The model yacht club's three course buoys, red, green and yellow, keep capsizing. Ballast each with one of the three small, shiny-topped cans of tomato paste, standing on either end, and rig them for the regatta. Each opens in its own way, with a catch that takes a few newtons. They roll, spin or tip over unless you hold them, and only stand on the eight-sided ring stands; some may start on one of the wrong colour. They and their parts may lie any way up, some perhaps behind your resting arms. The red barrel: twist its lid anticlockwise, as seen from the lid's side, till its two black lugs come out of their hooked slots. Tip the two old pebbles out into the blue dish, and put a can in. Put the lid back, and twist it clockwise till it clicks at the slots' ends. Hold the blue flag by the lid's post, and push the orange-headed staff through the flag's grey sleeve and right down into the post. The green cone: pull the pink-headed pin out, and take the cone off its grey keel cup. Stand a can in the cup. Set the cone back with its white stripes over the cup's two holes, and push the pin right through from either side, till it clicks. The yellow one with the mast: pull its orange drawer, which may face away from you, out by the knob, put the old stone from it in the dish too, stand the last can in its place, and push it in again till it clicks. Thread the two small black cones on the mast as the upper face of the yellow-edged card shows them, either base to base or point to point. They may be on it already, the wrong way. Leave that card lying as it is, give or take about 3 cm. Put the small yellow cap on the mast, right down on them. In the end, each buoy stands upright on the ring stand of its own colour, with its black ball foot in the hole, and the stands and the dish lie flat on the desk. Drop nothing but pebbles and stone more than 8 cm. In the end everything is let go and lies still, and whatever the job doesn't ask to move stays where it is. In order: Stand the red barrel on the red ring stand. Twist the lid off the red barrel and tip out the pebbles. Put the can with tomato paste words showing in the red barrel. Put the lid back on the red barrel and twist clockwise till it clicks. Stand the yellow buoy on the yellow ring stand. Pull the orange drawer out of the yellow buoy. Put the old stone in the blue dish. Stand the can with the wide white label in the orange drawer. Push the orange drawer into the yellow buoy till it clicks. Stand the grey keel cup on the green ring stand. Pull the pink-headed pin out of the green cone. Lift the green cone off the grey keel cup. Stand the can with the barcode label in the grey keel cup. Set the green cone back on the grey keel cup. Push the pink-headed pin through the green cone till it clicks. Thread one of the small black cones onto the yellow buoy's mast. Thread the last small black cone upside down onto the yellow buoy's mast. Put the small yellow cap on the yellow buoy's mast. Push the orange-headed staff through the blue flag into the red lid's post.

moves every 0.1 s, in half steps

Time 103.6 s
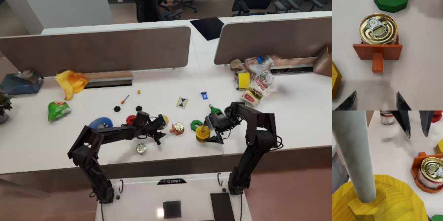C555 R545706353415549482480500598074 L500717364570565529538500408036

L506490504504502496500
L504494502
L504494502
L502494502
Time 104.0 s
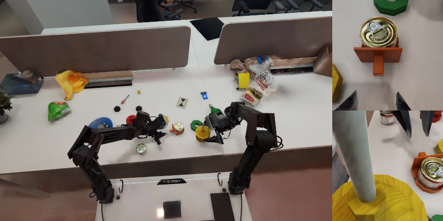C555 R545706353415549482480500598074 L500716365571564529538500407036

L502496502
L502496500
hold
L519512510
L539524517
